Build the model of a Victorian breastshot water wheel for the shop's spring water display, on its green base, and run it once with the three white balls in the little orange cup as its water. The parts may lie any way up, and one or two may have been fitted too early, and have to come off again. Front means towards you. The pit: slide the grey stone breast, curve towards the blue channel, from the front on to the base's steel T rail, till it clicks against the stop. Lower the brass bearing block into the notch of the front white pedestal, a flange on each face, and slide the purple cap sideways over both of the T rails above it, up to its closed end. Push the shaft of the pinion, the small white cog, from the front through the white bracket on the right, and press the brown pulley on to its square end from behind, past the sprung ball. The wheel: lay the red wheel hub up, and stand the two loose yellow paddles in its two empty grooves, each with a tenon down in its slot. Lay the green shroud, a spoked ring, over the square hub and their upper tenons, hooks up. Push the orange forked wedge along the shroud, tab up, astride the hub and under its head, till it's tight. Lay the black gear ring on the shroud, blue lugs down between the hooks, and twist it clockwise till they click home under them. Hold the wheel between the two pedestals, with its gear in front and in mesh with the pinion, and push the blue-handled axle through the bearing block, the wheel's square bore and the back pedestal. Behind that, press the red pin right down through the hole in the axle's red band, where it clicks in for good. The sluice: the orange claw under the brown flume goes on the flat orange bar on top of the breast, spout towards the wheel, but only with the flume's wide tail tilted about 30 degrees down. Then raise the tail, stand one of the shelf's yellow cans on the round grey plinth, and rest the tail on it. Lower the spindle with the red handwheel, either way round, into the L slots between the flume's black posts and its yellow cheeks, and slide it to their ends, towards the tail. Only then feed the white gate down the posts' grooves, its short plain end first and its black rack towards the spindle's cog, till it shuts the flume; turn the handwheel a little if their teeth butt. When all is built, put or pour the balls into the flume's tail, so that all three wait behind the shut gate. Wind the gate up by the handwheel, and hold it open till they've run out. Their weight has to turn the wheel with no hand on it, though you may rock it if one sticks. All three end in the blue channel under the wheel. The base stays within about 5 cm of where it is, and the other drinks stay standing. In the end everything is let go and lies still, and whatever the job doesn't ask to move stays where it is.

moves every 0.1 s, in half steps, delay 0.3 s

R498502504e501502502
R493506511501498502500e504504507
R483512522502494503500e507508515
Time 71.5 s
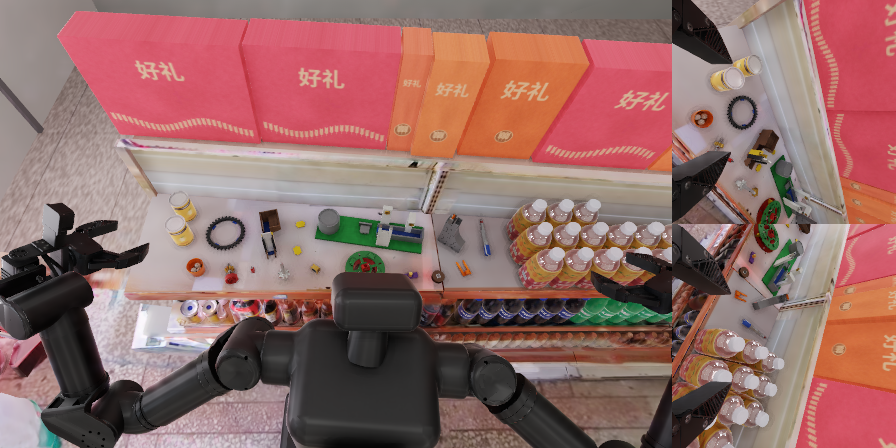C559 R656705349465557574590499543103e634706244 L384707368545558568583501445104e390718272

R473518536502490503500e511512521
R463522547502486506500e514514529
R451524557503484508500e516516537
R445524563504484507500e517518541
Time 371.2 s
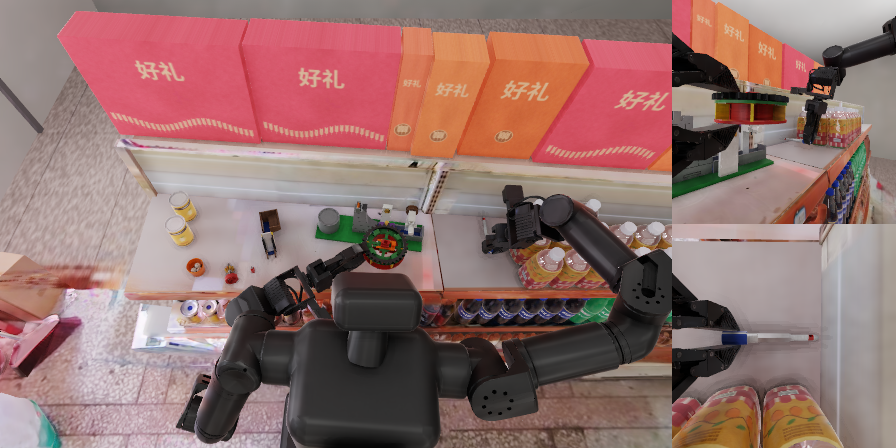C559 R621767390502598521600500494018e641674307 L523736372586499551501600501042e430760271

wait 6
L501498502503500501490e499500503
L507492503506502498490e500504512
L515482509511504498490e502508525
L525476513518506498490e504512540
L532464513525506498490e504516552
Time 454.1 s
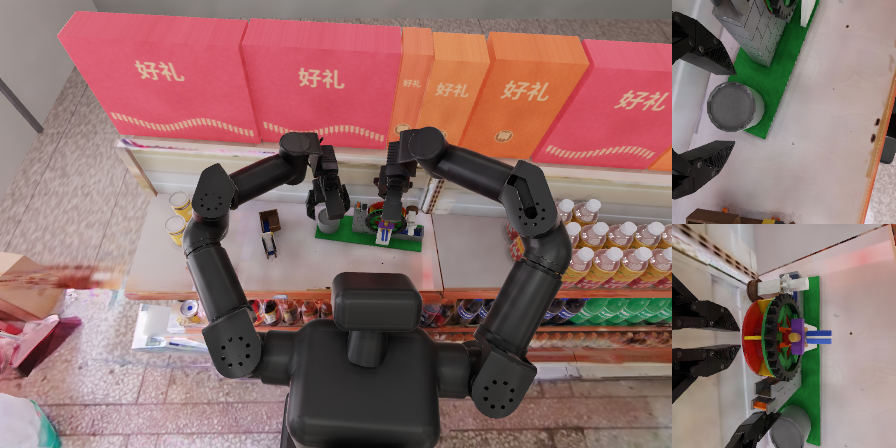C559 R542737419505594533401501514017e596654344 L497761415500600500402501480084e433684364

L502508499498502501473
L502504499498502501473
L502502499500500500479
L501502497498500501489
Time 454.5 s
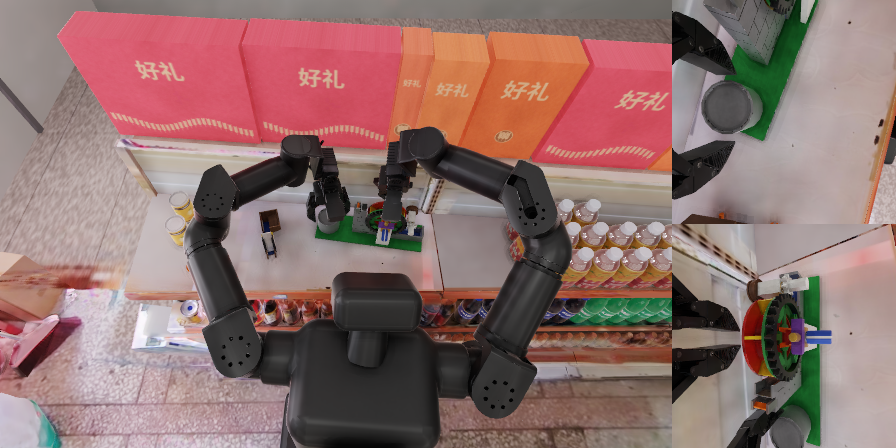C559 R542737419505594533401501514017e596654344 L497764415500600500402500480081e433685364

L501502497498500501489
L501502497498500501489
L500502493
L500502488500498500490
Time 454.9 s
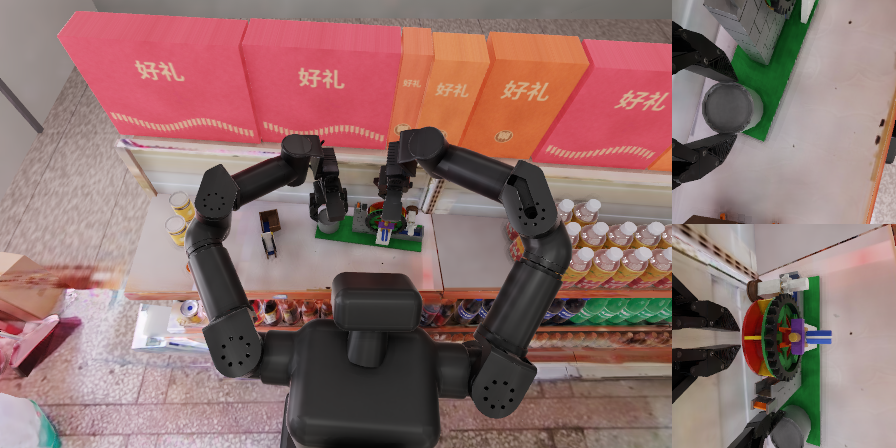C559 R542737419505594533401501514017e596654344 L497764415500600500402500481069e434685364

L499502487500496500490
L500502488
L500502488497498499490
L500502488
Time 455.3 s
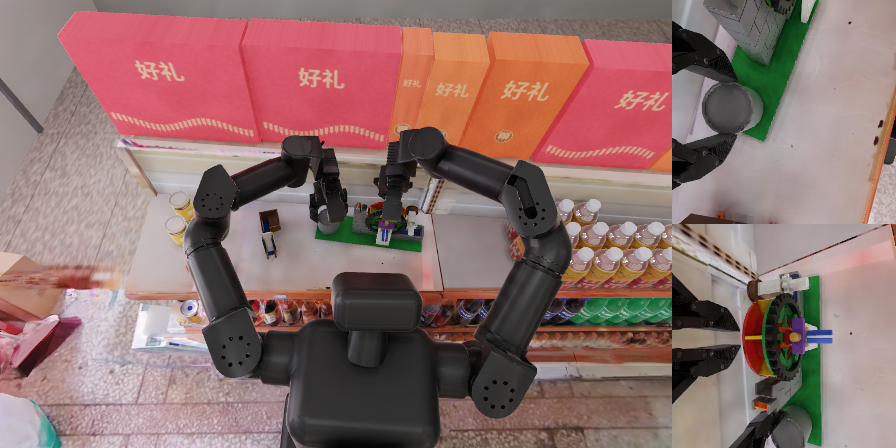C559 R542737419505594533401501514017e596654344 L497764415500600501402500479069e433685364

L500502488498498501490
L500502488
L500502488497498499490
L500502488
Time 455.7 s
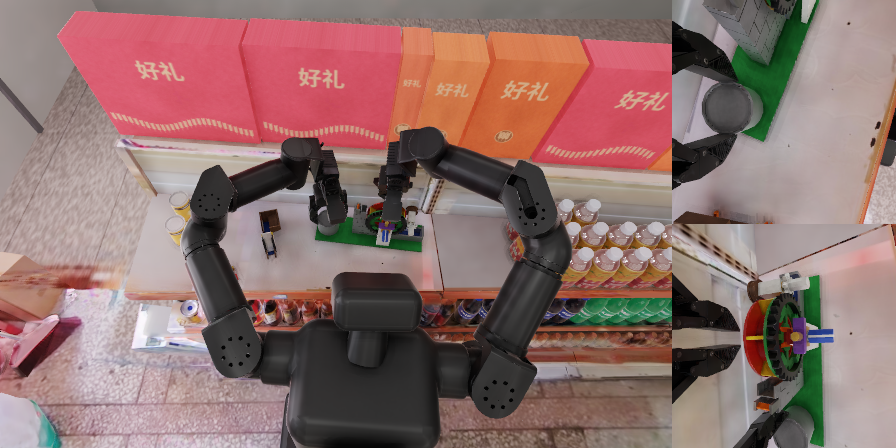C559 R542737419505594533401501514017e596654344 L497764414500600501403500478069e432685363

L500502486497496499490
L500502486
L501502487
L501502487497498499490
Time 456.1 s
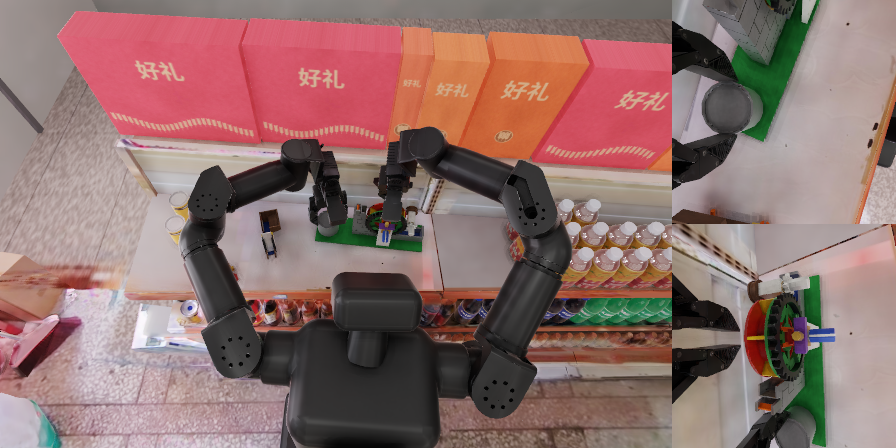C559 R542737419505594533401501514017e596654344 L497764413500600501403500476069e431684363

L500502486
L500502488
L501502490
L502502492
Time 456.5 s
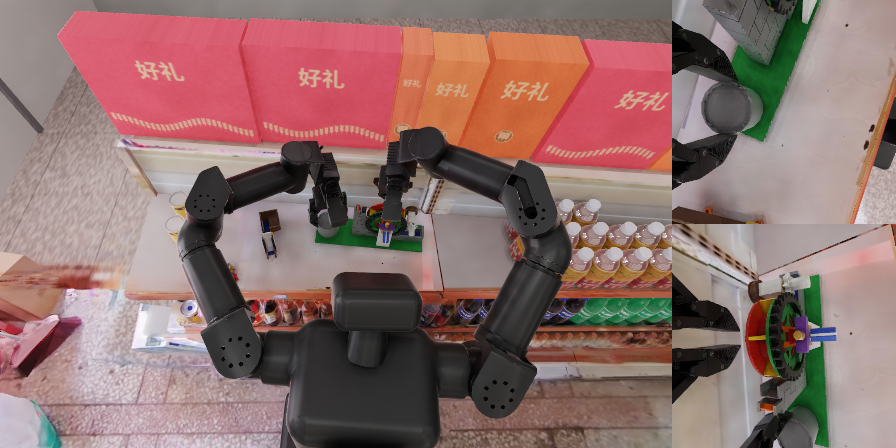C559 R542737419505594533401501514017e596654344 L497764411500600501403500474069e430684363

L502502492
L502502492
L502502492
L502502492
L502502492
L501502497
L500500500500500500490
L500500500501500502516
L500500500500500500516
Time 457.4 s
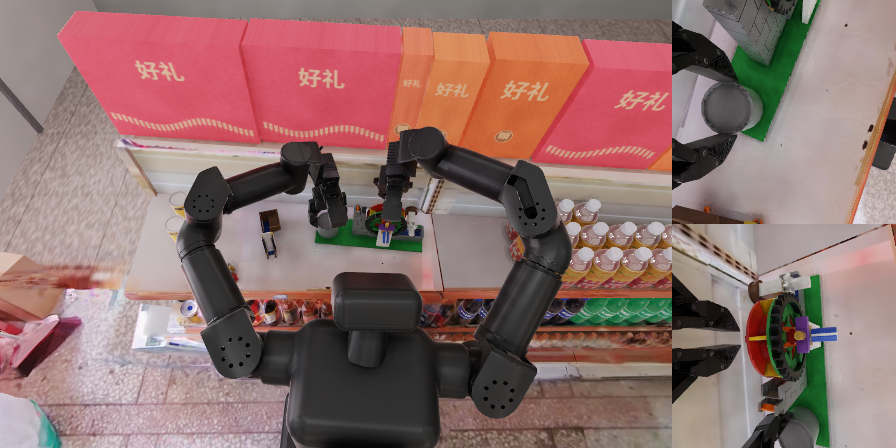C559 R542737419505594533401501514017e596654344 L496764411500600501404500474069e429684362

L500500500500500500513
L501500502500500500506
hold
hold
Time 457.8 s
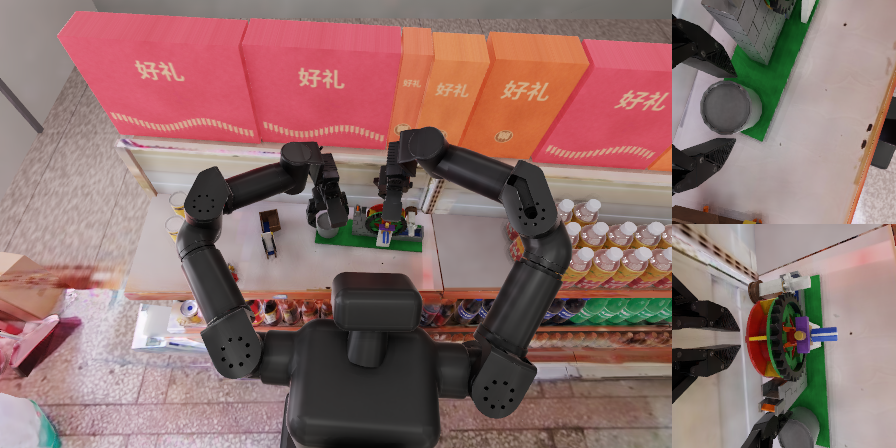C559 R542737419505594533401501514017e596654344 L496764411500600501403500474080e429684362

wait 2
L500472500500500500491
L500444500500500500491
L504454502502500499493
L502482503
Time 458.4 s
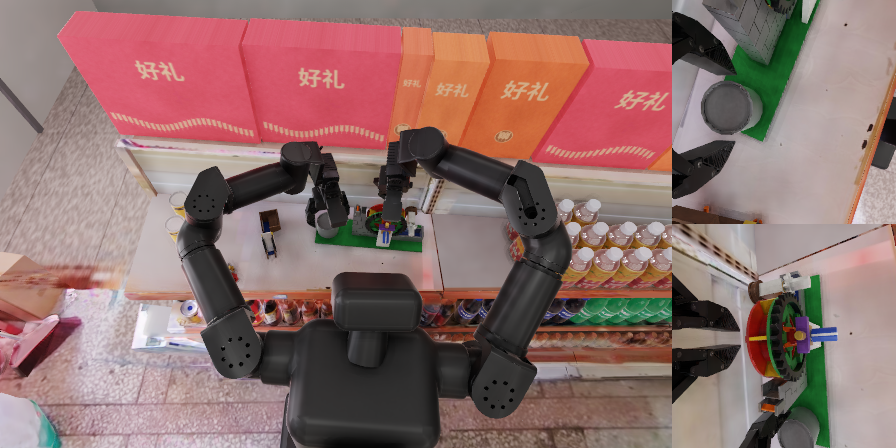C559 R542737419505594533401501514017e596654344 L496763411499600500404499474083e429684362

hold
hold
L489498502e493498497
L461500506496500500500e486496492
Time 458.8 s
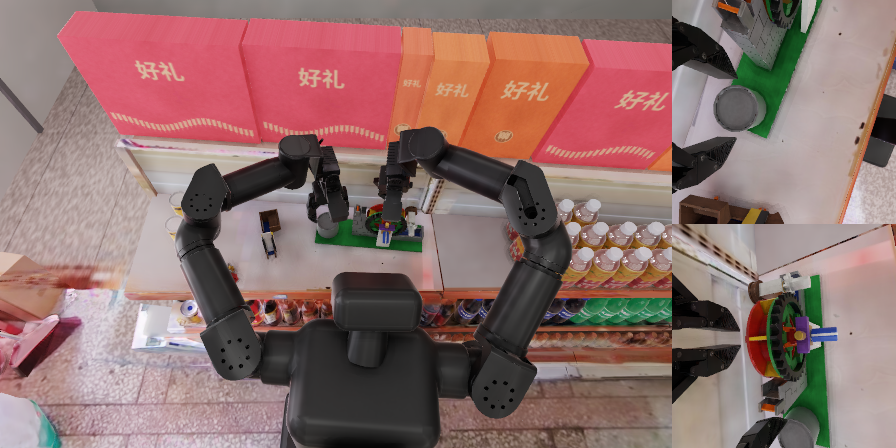C559 R542737419505594533401501514017e596654344 L497757411499600501403500474076e429681362

L425500512491500501500e475496487
L391498519491498501500e465494482
L374496518490496499500e460492478
L365492512491496496500e458494475
L367488506492498495500e458494475
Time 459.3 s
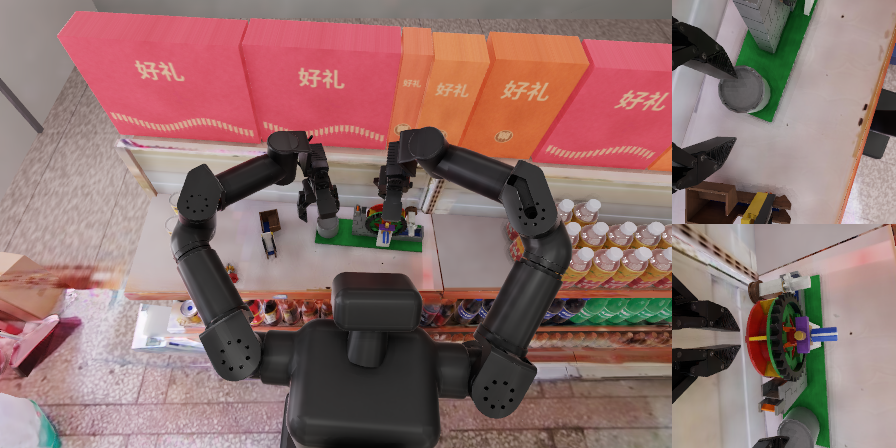C559 R542737419505594533401501514017e596654344 L486758412499600497403498476076e426681360

L380486500495498496500e463496476
L405488499498496497500e471496480
L442492499e483498487
L477496501e494500494
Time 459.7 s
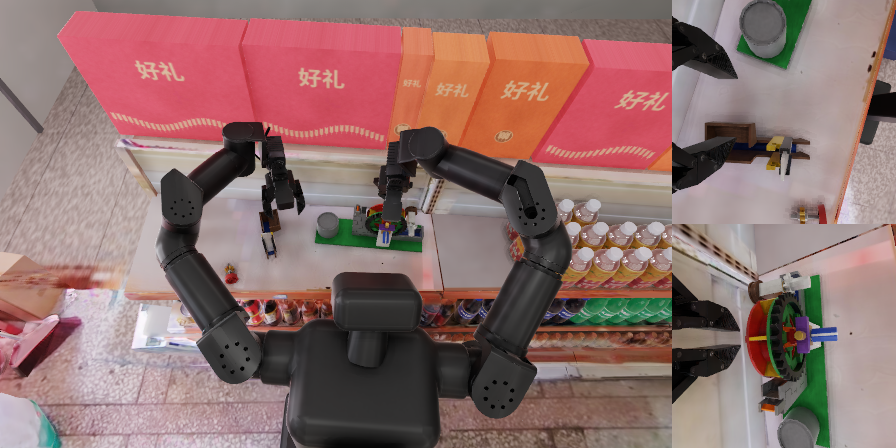C559 R542737419505594533401501514017e596654344 L461756413501599490403499477076e419680356

L496498500
hold
hold
hold
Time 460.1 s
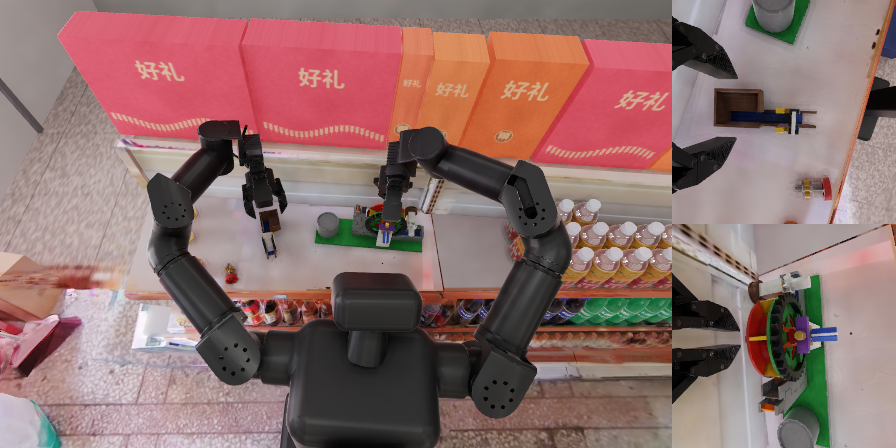C559 R542737419505594533401501514017e596654344 L451755412502599489403500476076e415680354

L500506500
L502514499
L498520497
L498522497
L498520497500502500500
L498518497
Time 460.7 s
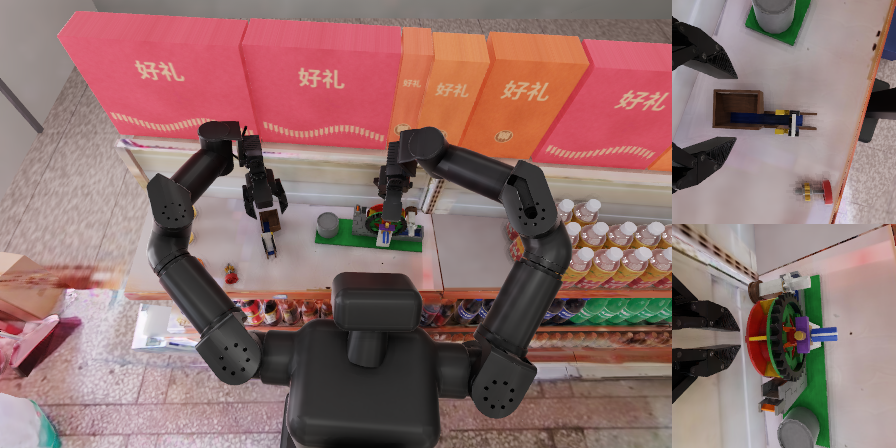C559 R542737419505594533401501514017e596654344 L451756412503599489403501475076e415680354

L498516497
L499514498
L499512498
L499512498
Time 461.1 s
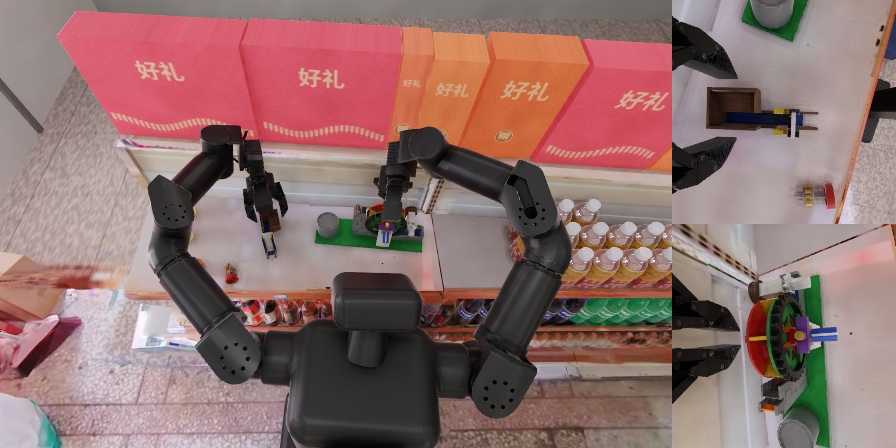C559 R542737419505594533401501514017e596654344 L451760412504599489403501476076e415681354

L499510498
L497510499
L498510501
L498508501
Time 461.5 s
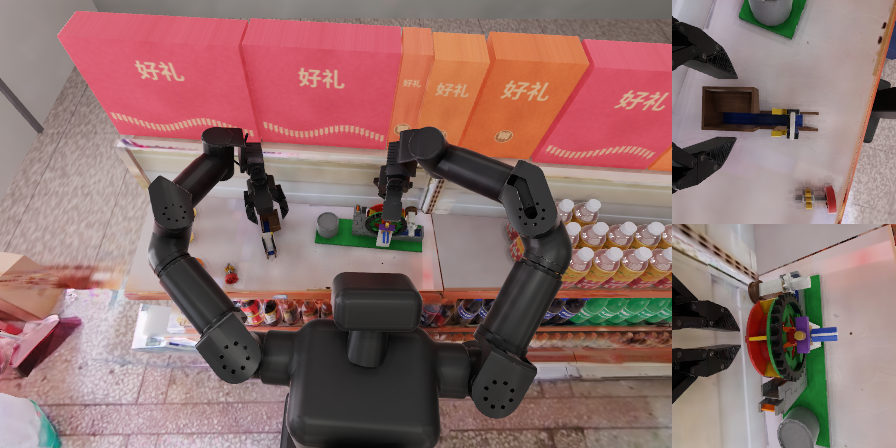C559 R542737419505594533401501514017e596654344 L451762412504599489403501476076e414682354

L498508501
L498508501
L497508499
L500508500
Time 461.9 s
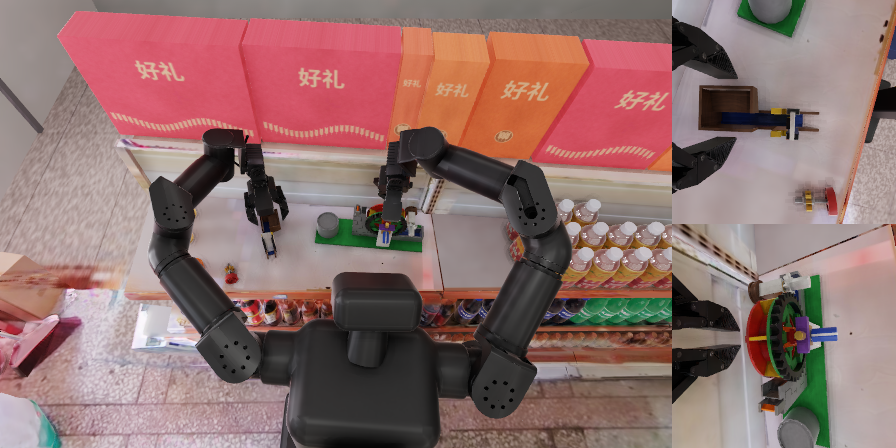C559 R542737419505594533401501514017e596654344 L451763411504599489403501476076e414682354

L500510500
L499510498
L499508498
L497508499
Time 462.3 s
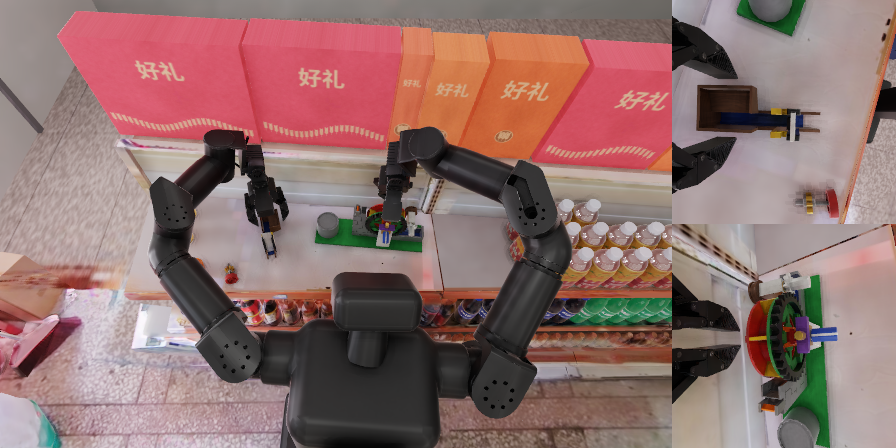C559 R542737419505594533401501514017e596654344 L451764411504599489403501476076e414683354

L498506501501502502471
L498504501501502502471
L498502501500502500478
L500502500500500500489
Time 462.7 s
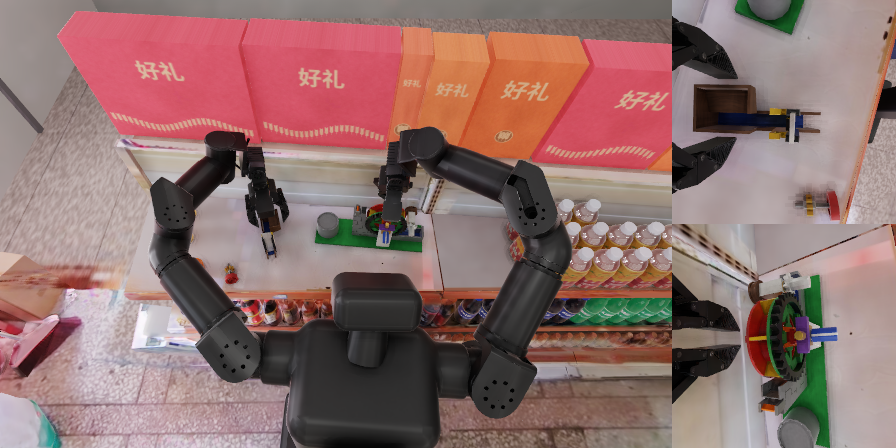C559 R542737419505594533401501514017e596654344 L451766411504599489403501476072e414683354

L500502500501500502489
L500502500501500502489
hold
hold
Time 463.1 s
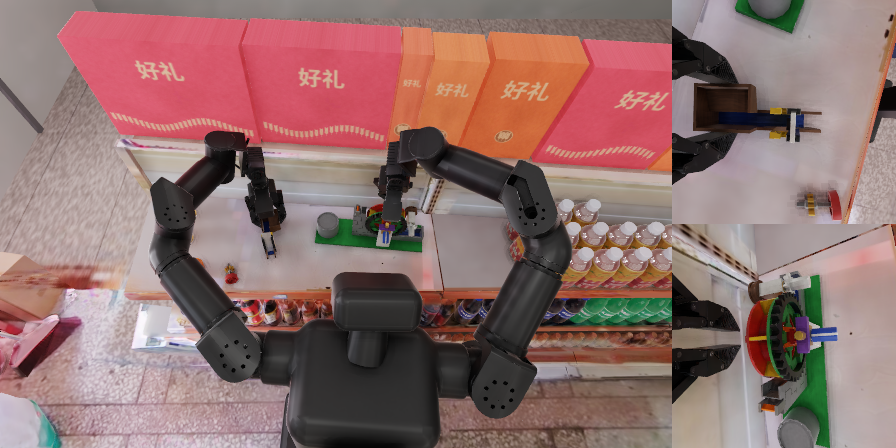C559 R542737419505594533401501514017e596654344 L451766411504599489403501476058e414683354

hold
hold
R501460490500500500531 L497480499
R502420480500500500531 L497458499
R496426490503500501523 L504464502
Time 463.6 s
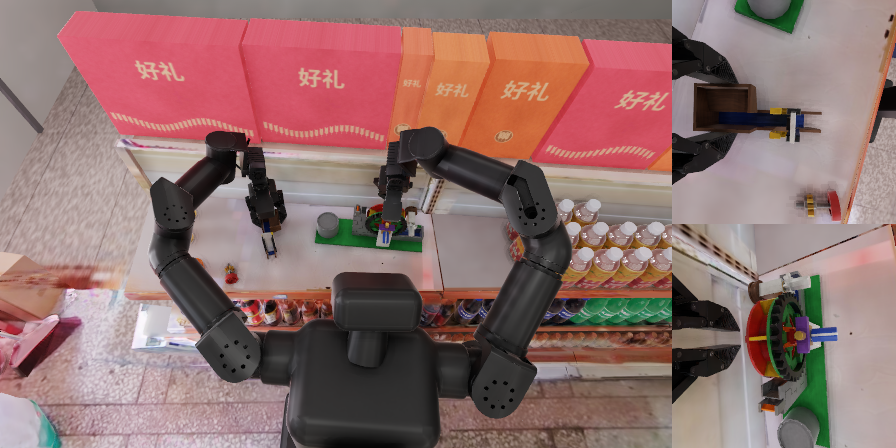C559 R542737419505594533401501514017e596653344 L451766411503599490403501476058e414683354

R496458498503500501508 L504486502
R500480496 L503496498
R498480497 L503496498
R499482498
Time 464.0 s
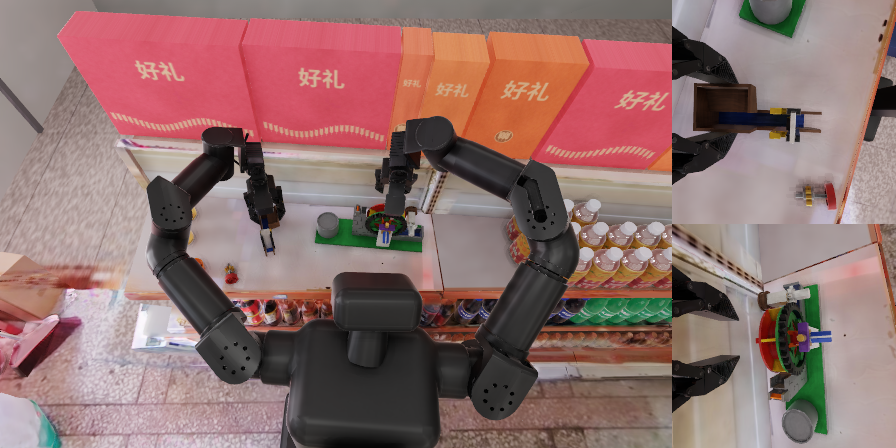C559 R543726416506595532401501515047e597650341 L451761411503599490403500476058e414681353

R497482499
R497484499
R497486499
R499486498
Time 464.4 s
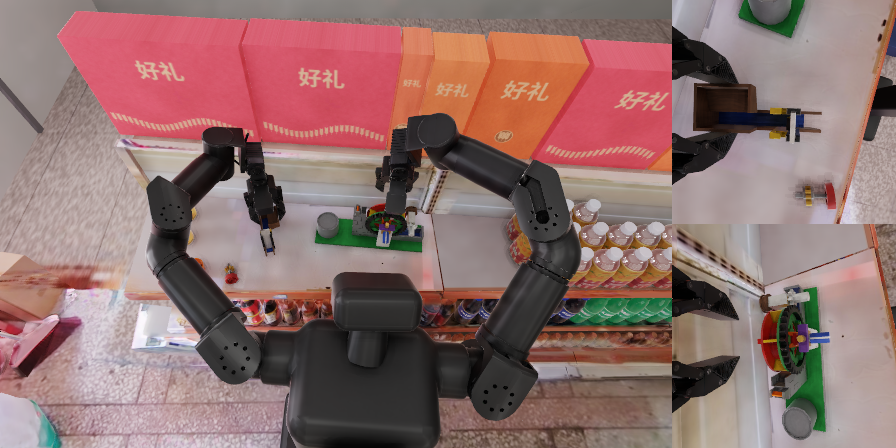C559 R543723416506595532401501515047e597649340 L451761411503599490403500477058e414681353

R499486498
R497488499
R497490499
R499490498
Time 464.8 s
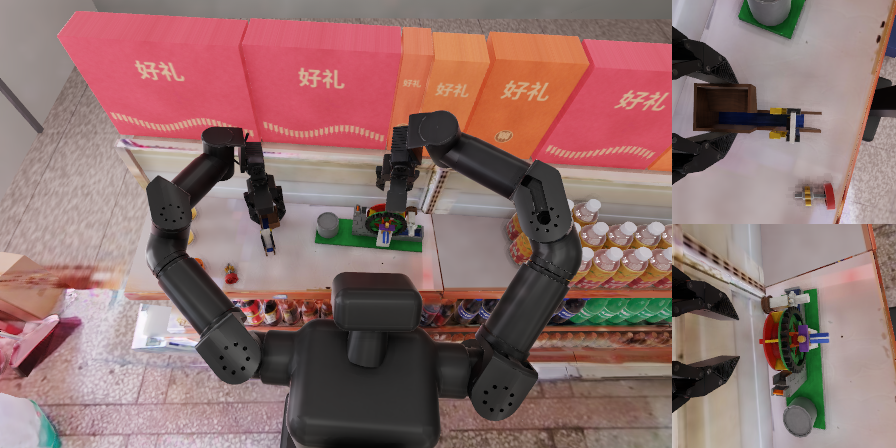C559 R543721415506595532401501515047e597648340 L451760411503599490403500476058e414681353

R499490498
R497490499
R497490499
R497488499
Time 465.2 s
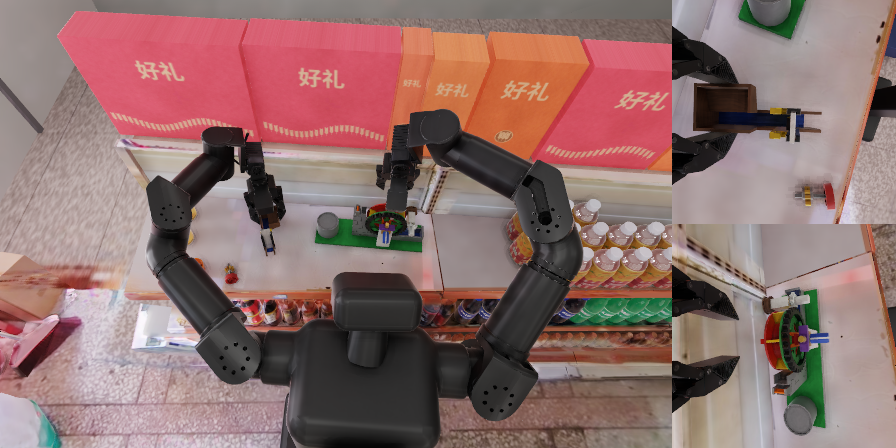C559 R543720415506595532401501515047e597648339 L451760411503599490403500476058e414681353

R497488499
R497490499
R499490498
R499490498
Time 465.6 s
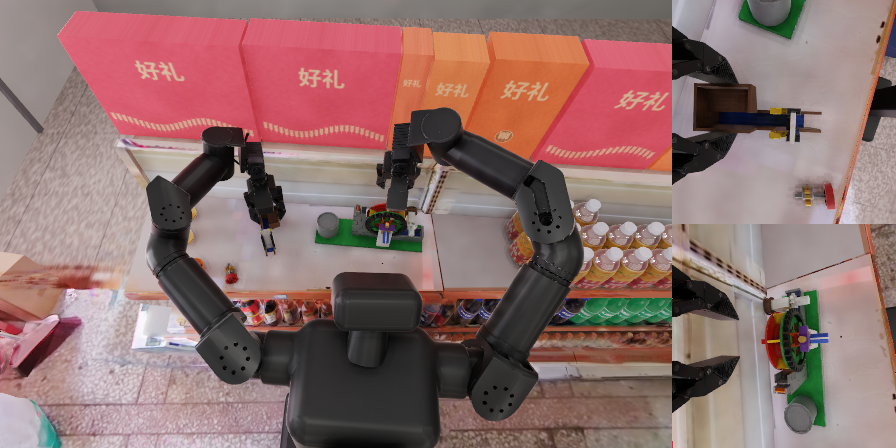C559 R543719415506595532401501515047e597647339 L451760411503599490403500476058e414681353

R497492499
R497494499
R497496499
R498496501
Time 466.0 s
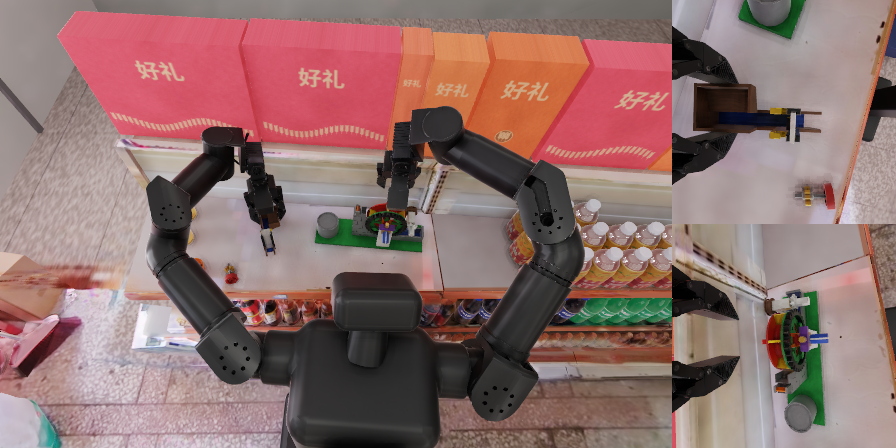C559 R543718414506595532401501515047e597647339 L451760411503599490403500476058e414681353

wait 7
R491504496497502507500e506504501
R470512486491506520500e516518507
R446522478482514540500e535538514
R428524468471522556500e550558516
R424516465463532568500e562574515
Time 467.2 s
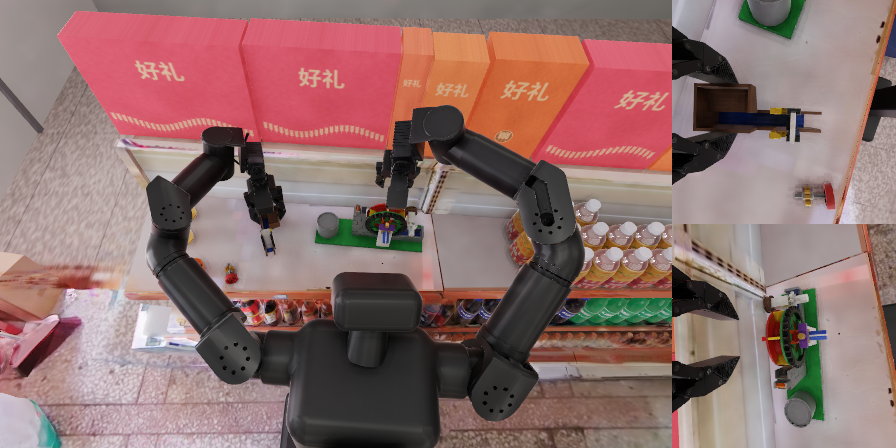C559 R541717414502595531401497516047e598648339 L451760411503599490403500476058e414681353

R431502470455540575500e571586507
R453490478448548575500e574596498
R482484490443552571500e576600485
R509482499440554566500e575600472
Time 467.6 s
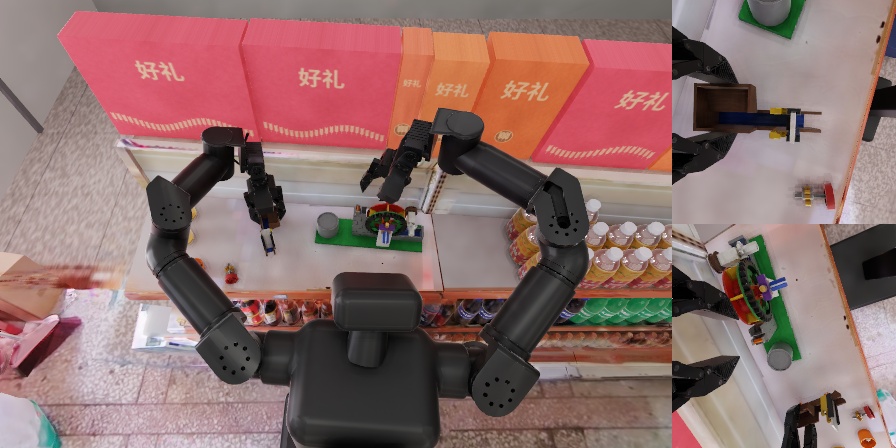C559 R526719408464593513416462539047e608659341 L451760411503599490403500476058e414681353

R538488507439556560500e571594460
R556498507440552552500e565584449
R567510505443546541500e557570445
R567516498449538532500e546556445
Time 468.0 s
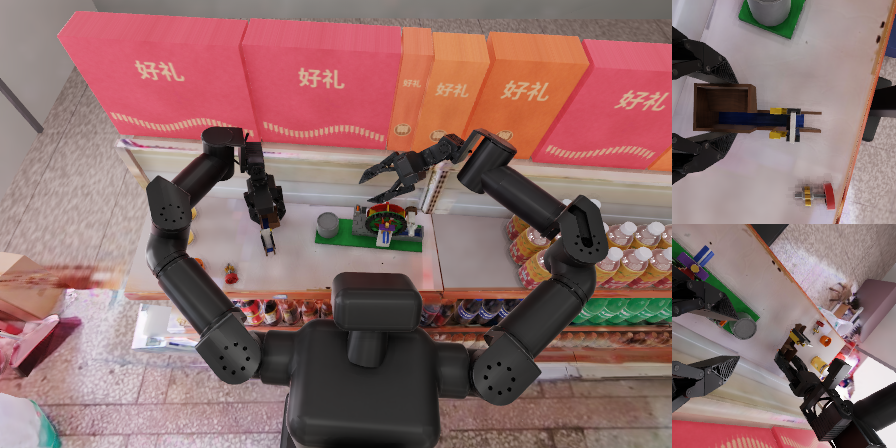C559 R523714406425566502463456582047e623678337 L451760411503599490403500476058e414681353

R560518493457532525500e536542449
R547518492468522518500e527530460
R528514492482512509500e516516476
R511510498492506503500e505506490
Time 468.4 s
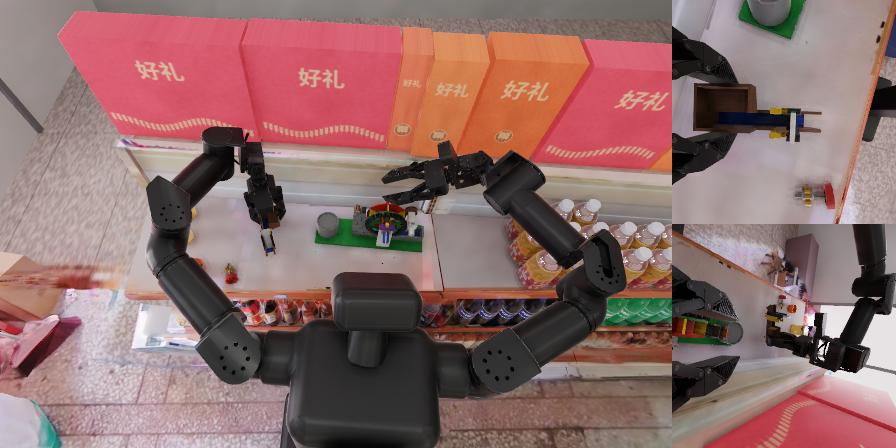C559 R536714407410543507502488599047e633691327 L451760411503599490403500476058e414681353

R502504499
hold
hold
hold
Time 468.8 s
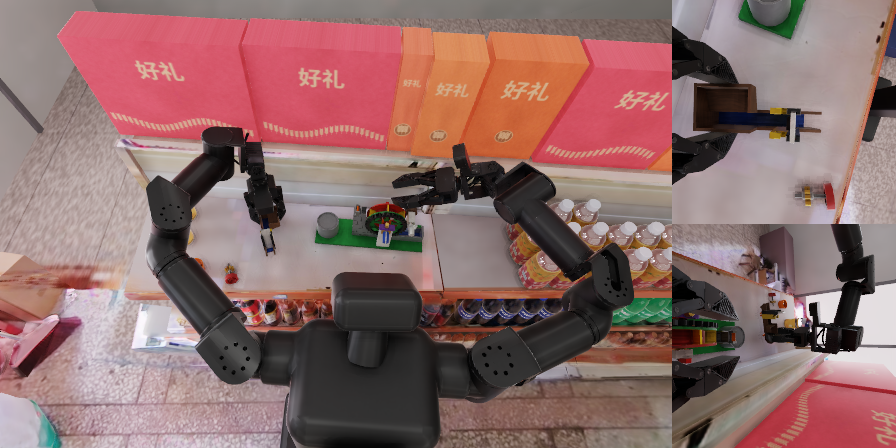C559 R541716406408538510511500599047e636694322 L451760411503599490403500476058e414681353

L512490500500496496490e499500498
L542464495499488487490e486496490
L570432487498478478490e473490477
L579412476496474474490e465486468
L565414468494478475490e468488468
L542440473495488484490e478492476
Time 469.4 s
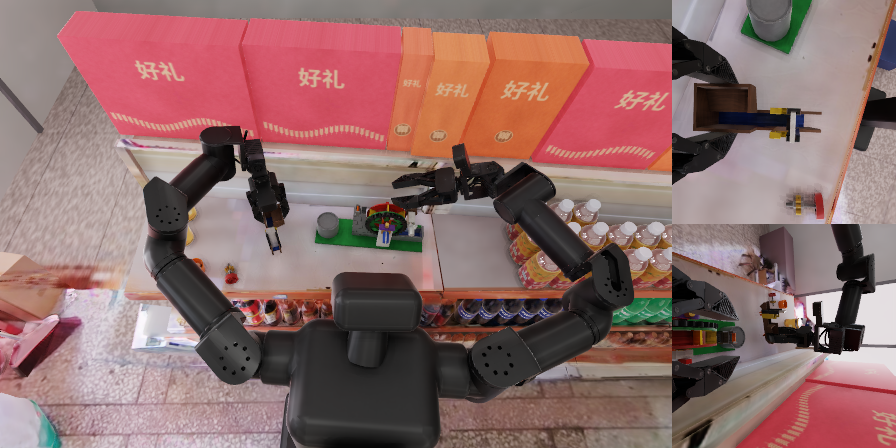C559 R541716406408538510511500599047e637694322 L457756410510599489405506469058e412681351

L514474489498496494490e491498489
L503494498
hold
hold
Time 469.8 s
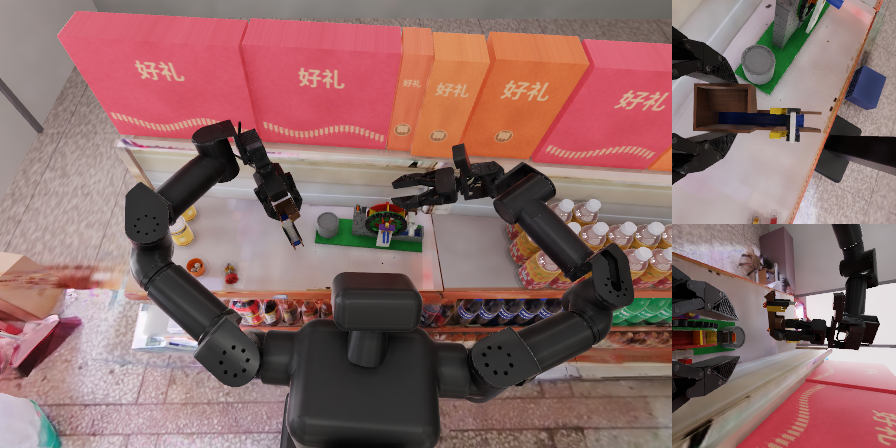C559 R541716406408538510511500599047e637694322 L468742405525596487411517457058e407679346

hold
L510498501499498498490e501498502
L530490502496492493490e507492503
L554480504493482488490e511482507
L574472508489474486490e517474508
L583466512485468484490e524466511
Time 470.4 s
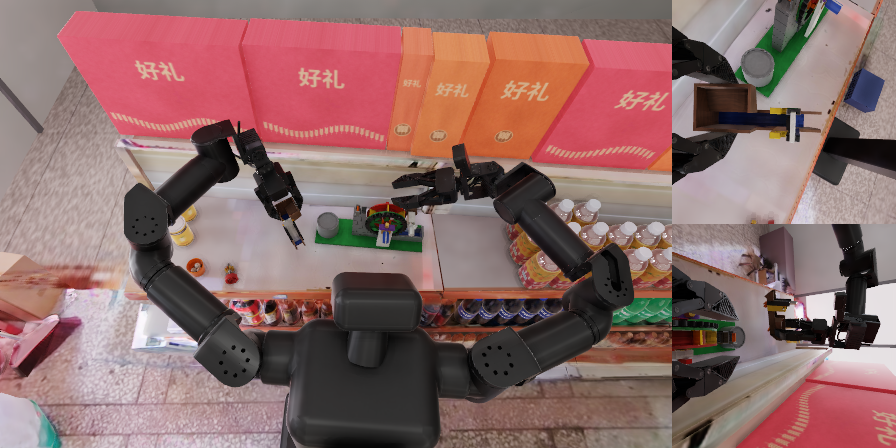C559 R541716406408538510511500599047e637694322 L470741405527595487413519455058e407678346

L583468516483464485490e528460511
L576474519482458490490e531456509
L566480522480452494490e532454506
L549488521480452498490e533452503
